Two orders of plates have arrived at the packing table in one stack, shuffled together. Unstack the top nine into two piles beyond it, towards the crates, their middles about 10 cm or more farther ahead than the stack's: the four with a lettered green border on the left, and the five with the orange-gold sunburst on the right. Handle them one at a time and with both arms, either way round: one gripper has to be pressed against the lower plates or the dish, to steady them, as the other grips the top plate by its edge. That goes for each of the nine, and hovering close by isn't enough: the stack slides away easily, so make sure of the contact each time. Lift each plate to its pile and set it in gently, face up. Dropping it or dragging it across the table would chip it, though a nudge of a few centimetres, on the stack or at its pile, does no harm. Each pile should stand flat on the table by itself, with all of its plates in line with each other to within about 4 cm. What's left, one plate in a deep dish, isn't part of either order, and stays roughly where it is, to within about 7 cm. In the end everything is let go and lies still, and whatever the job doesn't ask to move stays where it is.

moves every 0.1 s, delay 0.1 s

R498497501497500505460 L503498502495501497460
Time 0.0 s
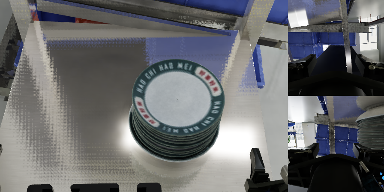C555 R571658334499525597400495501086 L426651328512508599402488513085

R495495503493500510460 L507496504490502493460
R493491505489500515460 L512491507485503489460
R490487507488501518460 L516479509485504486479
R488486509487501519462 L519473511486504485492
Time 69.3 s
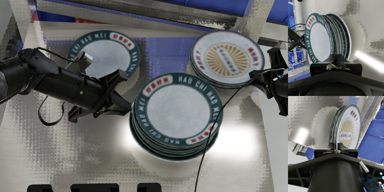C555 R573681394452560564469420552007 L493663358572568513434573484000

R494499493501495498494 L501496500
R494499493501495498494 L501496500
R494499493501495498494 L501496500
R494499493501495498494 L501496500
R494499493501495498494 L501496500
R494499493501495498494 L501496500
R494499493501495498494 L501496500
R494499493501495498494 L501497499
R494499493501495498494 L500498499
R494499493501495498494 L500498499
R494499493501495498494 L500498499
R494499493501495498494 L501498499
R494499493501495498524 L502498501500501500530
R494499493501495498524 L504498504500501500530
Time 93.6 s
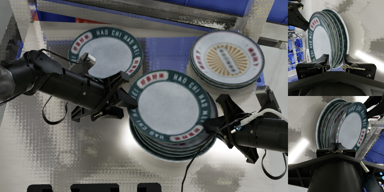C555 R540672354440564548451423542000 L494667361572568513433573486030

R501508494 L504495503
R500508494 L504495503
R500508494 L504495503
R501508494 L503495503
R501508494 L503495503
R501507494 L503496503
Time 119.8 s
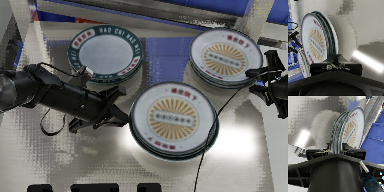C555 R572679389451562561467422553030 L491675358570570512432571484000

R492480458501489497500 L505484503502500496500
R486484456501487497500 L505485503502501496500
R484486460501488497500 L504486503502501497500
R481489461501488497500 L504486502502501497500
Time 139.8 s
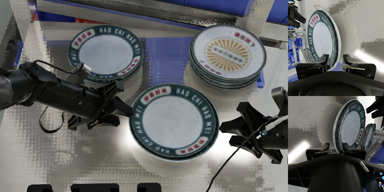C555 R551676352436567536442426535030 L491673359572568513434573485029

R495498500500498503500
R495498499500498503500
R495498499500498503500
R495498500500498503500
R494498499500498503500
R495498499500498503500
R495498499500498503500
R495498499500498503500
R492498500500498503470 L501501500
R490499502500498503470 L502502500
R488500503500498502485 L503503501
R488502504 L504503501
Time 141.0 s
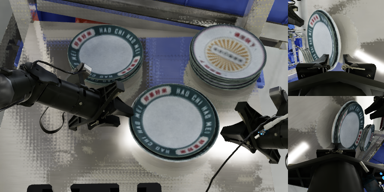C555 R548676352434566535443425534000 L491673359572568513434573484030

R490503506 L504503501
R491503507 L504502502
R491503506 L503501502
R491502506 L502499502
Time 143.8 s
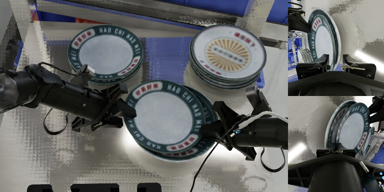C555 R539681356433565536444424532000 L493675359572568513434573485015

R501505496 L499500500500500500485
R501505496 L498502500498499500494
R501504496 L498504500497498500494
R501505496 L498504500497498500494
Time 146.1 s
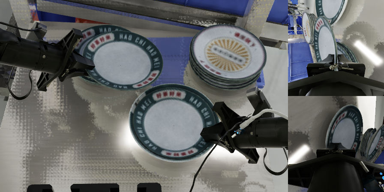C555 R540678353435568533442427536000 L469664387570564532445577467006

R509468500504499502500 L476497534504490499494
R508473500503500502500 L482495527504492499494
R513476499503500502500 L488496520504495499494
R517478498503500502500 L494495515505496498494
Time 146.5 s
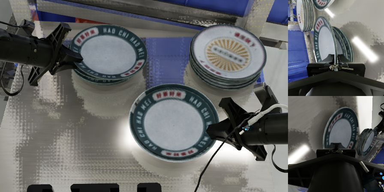C555 R542673351434568532442427536000 L462668394566565537447575461006

R517479498504500502500 L497495512505498499494
R515480498504500501500 L498497509505498499494
R512481499504500501500 L498498506505499500494
R511483501504500501500 L498500505504499500495
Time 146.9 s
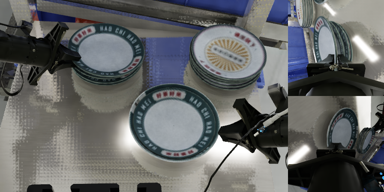C555 R548670348434568532443426536000 L462670396566564539449577462006

R509484502504500501500 L499501504504499500494
R506485503504500501500 L499500502503500500494
R504486505505500501500 L499502502
R502488506505500501500 L498505501
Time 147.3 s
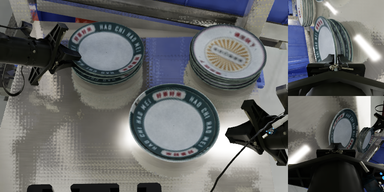C555 R550669347434567532443426536000 L462671397567562541450578462006

R501488507505500501500 L498507500
R500489507504500501500 L498507500
R500489507504500501500 L498507500
R500489507504500501500 L498506499
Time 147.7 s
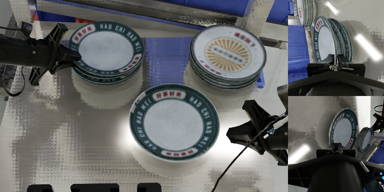C555 R550669347434567532443426536000 L462671397567561541451579464006

R500489507504500501500 L498506499
R500489507504500501500 L498506499
R500489507504500501500 L498506499
R500490506503500501500 L498506499
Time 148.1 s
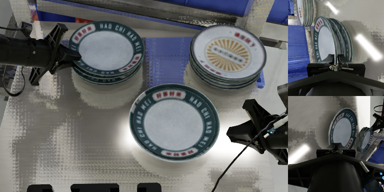C555 R550668348433567533443426535000 L462671397567561541451579464006

R500493504 L498506499
R500496503 L499505499
R500497502 L499505499
R500497502 L499505499
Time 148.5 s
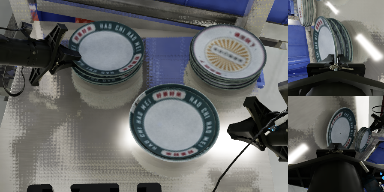C555 R550667348433567533442425533000 L462671397568561542451579464006

R500497502 L499505499
R500497503 L499505499
R500498502 L499505499
R500498502 L499505499
R500498502 L499505499
R500498502 L499505499
R500498502 L499504499
R500498502 L499504499
R500499502 L499504499
L499505499
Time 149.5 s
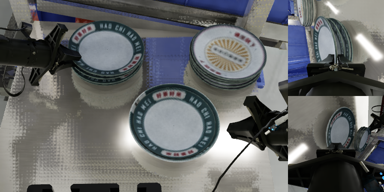C555 R550666349433566534443425533000 L462671397567561542451579464006

L499504499
L499504499
R501500500500500500530 L499504498500500502524
R501500500500500500530 L499504498500500502524
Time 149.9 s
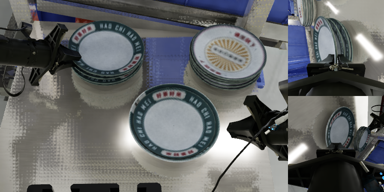C555 R550666349433566534443425533010 L461672398566562542450579464013

R500500500500500500520 L500502498500500501517
L503494499
L505489500501502498500
L505487500502502498500
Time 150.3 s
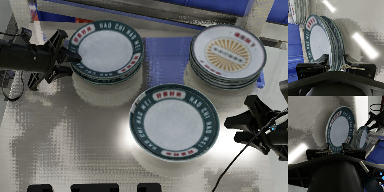C555 R550666349433566534443425533029 L460676397564564542448576462030

L505487500502502498500
L501482498502502498500
L496478495502502497500
L491472492502502497500
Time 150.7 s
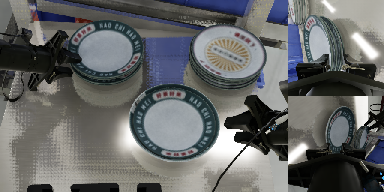C555 R550666349433566534443425533029 L460676396564565541447576462030

L489467490502502497500
L489464490502501497500
L492465491501501497500
L494468492501502497500
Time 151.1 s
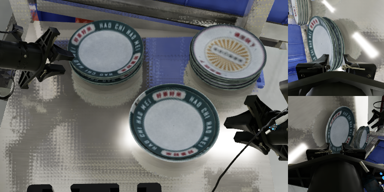C555 R550666349433566534443425533029 L455670394564565542447576463030

L497473493501502497500
L498475495501502497500
L498475496501501497500
L498475497502501497500
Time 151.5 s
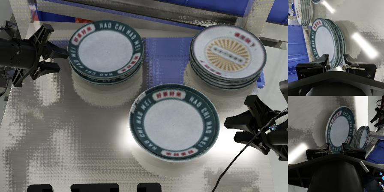C555 R550666349433566534443425533029 L454667392564565541447576462030

L498474498502501497500
L498474498502501497500
L498475498502501497500
L500477499502501497500
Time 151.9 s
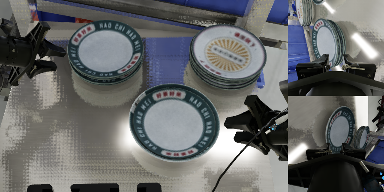C555 R550666349433566534443425533029 L452665391564565541447576462030

L501480500502501497500
L502481500502501497500
L502482500502501497500
L502482500502500497500
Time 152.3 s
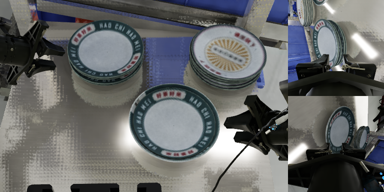C555 R550666349433566534443425533029 L452664391565565540447576462030

L501482501502500497500
L501482501502500497500
L501483500502500497500
L501483500502501497500
L501483501502501497500
L502483501502501497500
L502483501502500497500
L502484500502500497500
L502484500502501497500
L502484500502500497500
L502484500502500497500
L502484500502500497500
L502484500502500497500
L502484500502500497500
L502484500502500497500
L502487500501500497500
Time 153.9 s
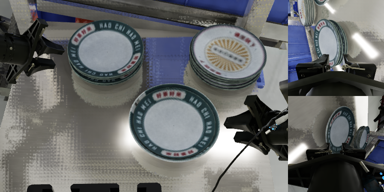C555 R550666349433566534443425533029 L452662391565564541447577463030

L501491501
L501494502
L500495502
L500496501
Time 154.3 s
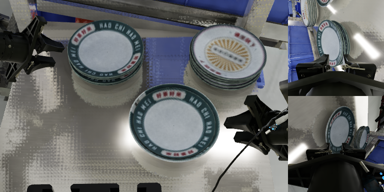C555 R550666349433566534443425533029 L453660391566563541448578464030

L500497501
L500497501
L501496501
L501497501
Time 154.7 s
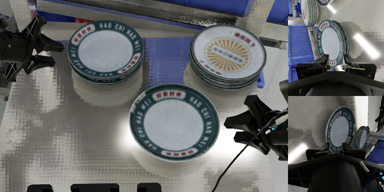C555 R550666349433566534443425533029 L452660391566563541448578464030

L501497501
L501496501
L500497501
L501497501
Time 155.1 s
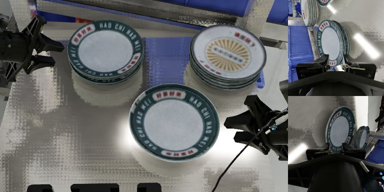C555 R550666349433566534443425533029 L452660391566563541448578464030

L501497501
L501497501
L501497501
L501497501
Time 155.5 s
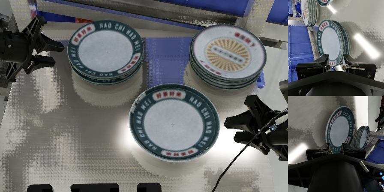C555 R550666349433566534443425533029 L452660391566563541449578464030

done
